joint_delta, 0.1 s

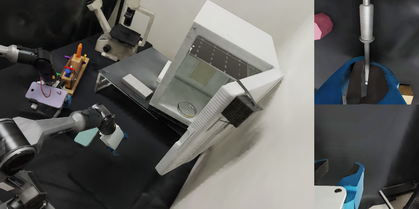R joints -9 76 -52 -1 42 26, 345 -365 93, 50 -13 -86, 86 18 47, 52. L joints -38 111 -92 3 64 -103, 383 -10 23, 27 -9 -96, -31 94 -17, 6. Camera -174 -509 867, 74 13 -66, 47 -80 37

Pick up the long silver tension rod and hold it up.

R500500500500500500501 L504441528497481507494
